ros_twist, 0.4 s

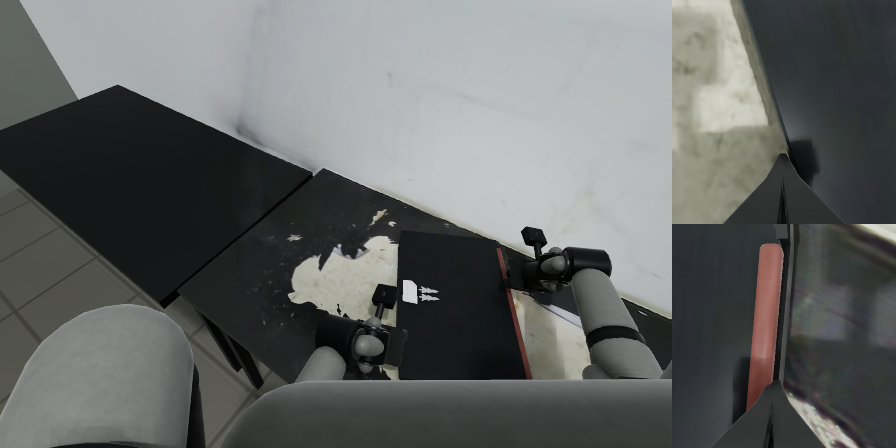R 524 -358 18, 50 15 -85, -7 -97 -21, 0. L 360 -57 20, 32 -47 -82, -41 -85 33, 0. Base. Camera 64 60 708, 68 0 -73, 0 -100 -1

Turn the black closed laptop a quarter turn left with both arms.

right_twist: {linear: {x: 0.008, y: 0.004, z: 0.001}, angular: {x: -0.03, y: 0.00, z: 0.11}}
right_gripper: {position: 0.000}
left_twist: {linear: {x: -0.042, y: -0.003, z: -0.002}, angular: {x: 0.02, y: 0.05, z: -0.03}}
left_gripper: {position: 0.000}
cmd_vel: {linear: {x: 0.000, y: 0.000}, angular: {z: 0.000}}
